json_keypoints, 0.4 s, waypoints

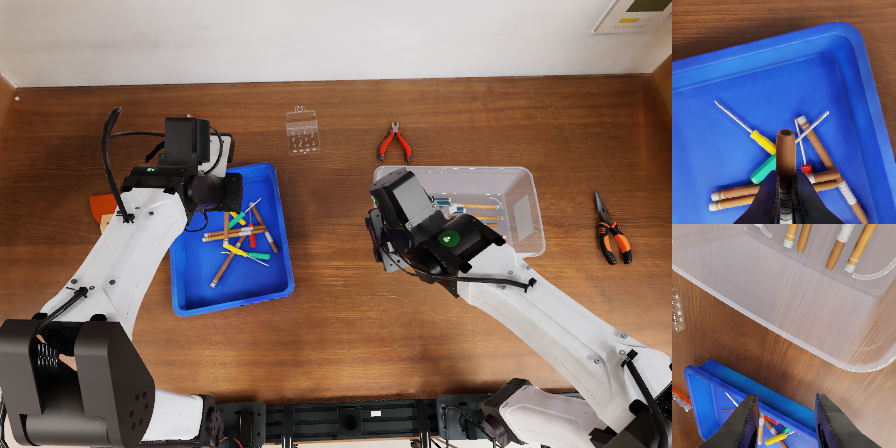R 306 -54 148, 44 23 -87, -84 -24 -49, 29. L 399 219 127, 42 -6 -91, -8 -100 2, 7. Camera 67 30 794, 37 -2 -93, -3 -100 1
{"right": {"points": [254.1, -81.9, 251.9, 326.8, -48.3, 159.4, 286.1, -60.2, 135.8]}, "left": {"points": [349.0, 226.3, 235.5, 398.0, 205.9, 127.0, 400.3, 233.0, 126.4]}}

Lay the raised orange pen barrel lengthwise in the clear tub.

{"right": {"points": [209.4, -51.2, 252.7, 297.2, 3.9, 185.9, 263.8, -19.9, 146.6]}, "left": {"points": [346.2, 156.8, 266.5, 359.4, 112.3, 155.3, 369.6, 129.2, 151.6]}}
